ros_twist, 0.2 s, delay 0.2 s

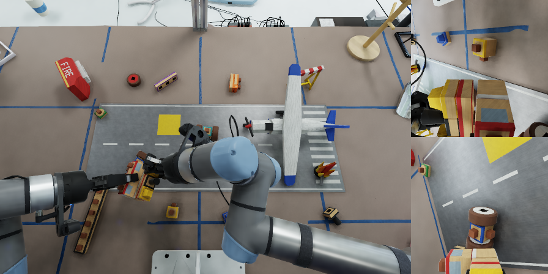R 336 124 113, 6 66 -75, -29 -70 -65, 32. L 319 183 111, 24 -74 -62, 5 65 -76, 32. Camera 226 -18 691, 35 -1 -94, -1 -100 1

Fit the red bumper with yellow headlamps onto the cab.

right_twist: {linear: {x: -0.002, y: 0.001, z: -0.001}, angular: {x: 0.00, y: -0.02, z: -0.02}}
right_gripper: {position: 0.000}
left_twist: {linear: {x: -0.001, y: -0.002, z: 0.003}, angular: {x: -0.01, y: 0.00, z: 0.00}}
left_gripper: {position: 0.000}
